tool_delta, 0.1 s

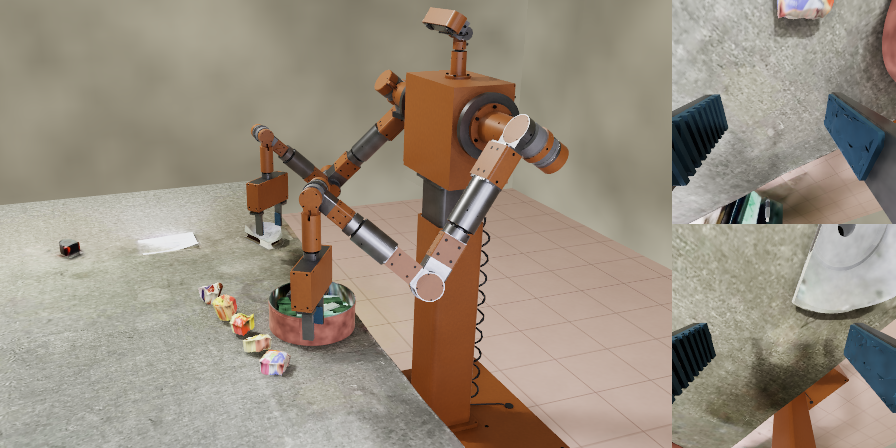R -211 798 2164, 0 100 0, 52 0 85, 88. L -49 748 1407, 1 100 0, 26 0 96, 65. Camera 888, 0 34 94, 100 0 0

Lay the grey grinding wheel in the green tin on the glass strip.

R572556508500499527501 L500500500500500500501
